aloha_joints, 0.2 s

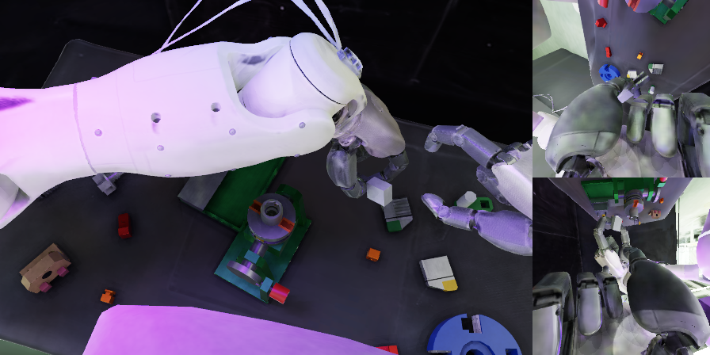R joints 75 -81 17 119 -90 -7 9, 427 -132 339, 27 71 -66, -84 -17 -52, 46, tips -49 -65 202, -45 -120 202, -21 -75 99, -2 -79 92, 15 -87 82. L joints 100 -23 -4 86 -81 40 -6, 437 -75 242, -26 -9 -96, 81 -57 -16, 6, tips -39 90 191, -40 103 192, -20 75 102, 0 77 96, 19 83 84. Camera 187 3 796, 38 9 -92, 24 -97 0
[1.740, -0.400, -0.065, 1.494, -1.412, 0.697, -0.102, 0.06, -0.039, 0.090, 0.191, -0.040, 0.103, 0.192, -0.020, 0.075, 0.102, 0.000, 0.077, 0.096, 0.019, 0.083, 0.084, 1.313, -1.407, 0.302, 2.077, -1.579, -0.118, 0.154, 0.49, -0.049, -0.065, 0.202, -0.045, -0.120, 0.202, -0.021, -0.075, 0.099, -0.002, -0.079, 0.092, 0.015, -0.087, 0.082]

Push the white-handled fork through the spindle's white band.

[1.751, -0.395, -0.046, 1.456, -1.363, 0.729, -0.108, 0.00, -0.039, 0.090, 0.191, -0.040, 0.103, 0.192, -0.020, 0.075, 0.102, 0.000, 0.077, 0.095, 0.019, 0.083, 0.084, 1.328, -1.404, 0.310, 2.081, -1.616, -0.105, 0.154, 0.51, -0.049, -0.066, 0.202, -0.045, -0.119, 0.202, -0.021, -0.075, 0.099, -0.002, -0.079, 0.093, 0.015, -0.087, 0.082]
